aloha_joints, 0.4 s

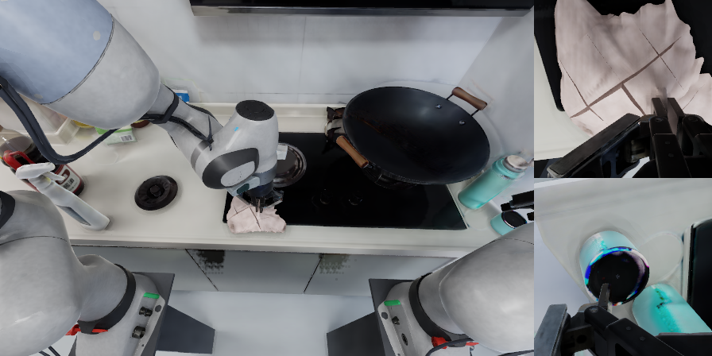R joints 26 -24 -92 -152 -9 143 -48, 239 -669 78, 21 27 -94, 11 95 30, 88. L joints -51 -1 -1 -154 -1 152 136, 246 36 67, -1 1 -100, -14 -99 -1, 9. Camera -102 -3 687, 59 3 -81, 3 -100 -1
[-0.897, -0.011, -0.020, -2.690, -0.019, 2.658, 2.381, 0.10, 0.455, -0.416, -1.598, -2.644, -0.153, 2.495, -0.838, 0.99]

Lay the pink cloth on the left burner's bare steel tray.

[-0.895, -0.055, -0.020, -2.713, -0.007, 2.647, 2.373, 0.00, 0.455, -0.416, -1.598, -2.644, -0.153, 2.495, -0.838, 1.00]
